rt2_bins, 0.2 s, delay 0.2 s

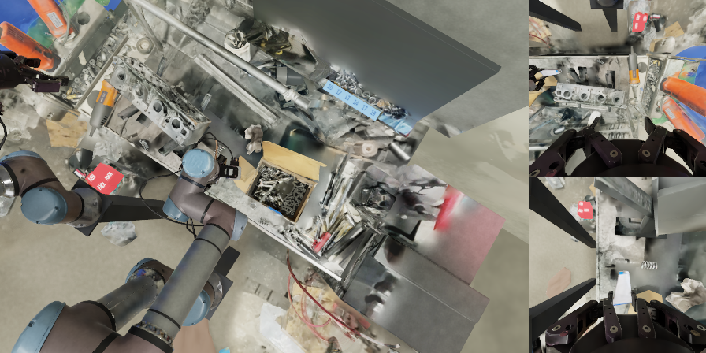R 377 -104 94, 0 0 -100, 100 -1 0, 38. L 371 339 421, 51 -1 -86, 1 100 -1, 88. Camera 362 -325 1170, 10 7 -99, 54 -84 0

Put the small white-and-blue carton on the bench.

0 128 127 128 128 128 128 146 128 128 128 128 128 128 0
